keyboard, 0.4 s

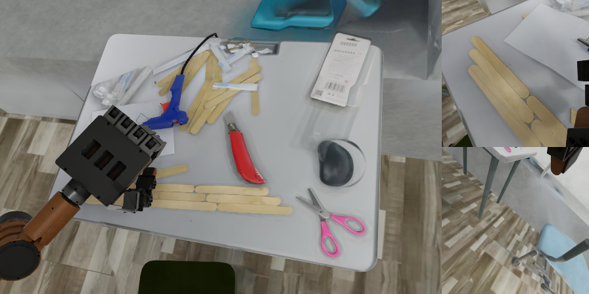R 290 609 -166, 18 61 77, -97 -1 24, 150, tips -94 -46 167, -184 -207 116, -160 -231 111, -38 -91 42, -19 -109 35. L -308 700 285, -6 98 20, 12 -19 97, 11, tips -97 84 139, -80 91 138, -55 105 135, -37 91 42, -18 109 35. Camera 727, -20 90 39, 98 22 0

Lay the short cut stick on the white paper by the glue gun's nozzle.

L> d14 f2 w1 q2 x1
